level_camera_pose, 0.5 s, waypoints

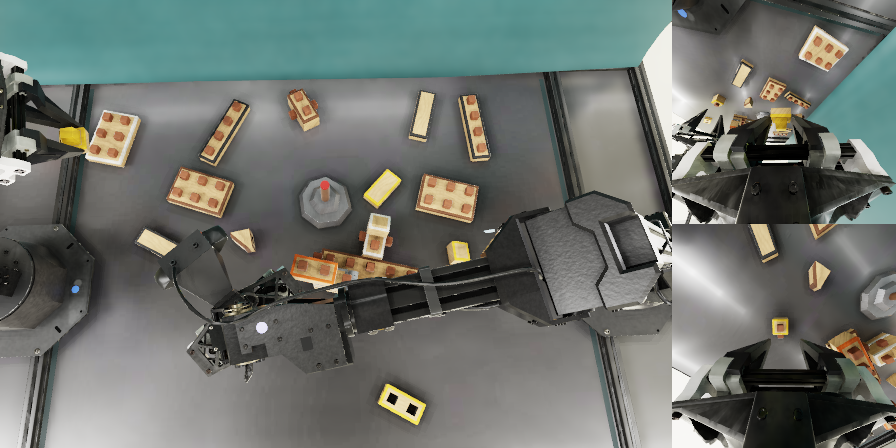R -112 628 62, -16 97 20, 75 -2 66, 50. L -349 522 279, 45 89 10, -23 1 97, 30. Camera 704, 1 96 29, 100 -1 0
R472657266484597520575498566050 L413631320545589510477501597030

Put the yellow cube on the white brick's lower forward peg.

R472660264485597519574499567050 L408639320544589512471502596000
